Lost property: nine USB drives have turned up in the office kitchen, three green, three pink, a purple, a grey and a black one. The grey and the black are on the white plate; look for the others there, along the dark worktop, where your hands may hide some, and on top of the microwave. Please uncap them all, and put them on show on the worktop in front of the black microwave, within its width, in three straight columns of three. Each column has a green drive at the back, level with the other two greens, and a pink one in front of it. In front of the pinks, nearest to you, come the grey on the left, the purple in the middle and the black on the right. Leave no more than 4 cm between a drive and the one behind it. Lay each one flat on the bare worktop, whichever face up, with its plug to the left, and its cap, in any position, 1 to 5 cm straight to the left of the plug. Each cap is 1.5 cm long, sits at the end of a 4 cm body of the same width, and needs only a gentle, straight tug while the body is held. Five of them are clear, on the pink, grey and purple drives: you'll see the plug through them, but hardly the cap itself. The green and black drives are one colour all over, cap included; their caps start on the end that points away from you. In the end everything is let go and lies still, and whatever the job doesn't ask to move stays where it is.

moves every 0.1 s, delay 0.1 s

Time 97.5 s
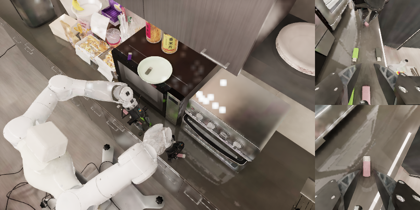C559 R534806352540591493483500401032e486688306 L489800389547577456432499427032e381731416

R501501500500500500467
R500500499500500500482
R500500499500500500482
R500500499500500500482
R499495499
R498489499
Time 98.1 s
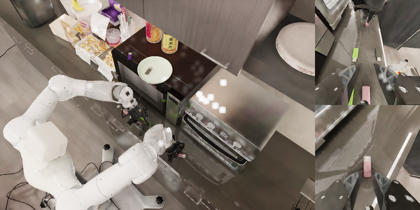C559 R534806352540591493484500401019e486687306 L489800389547577456432499426032e381731416

R496481501
R492477502
R494485502
R497495502
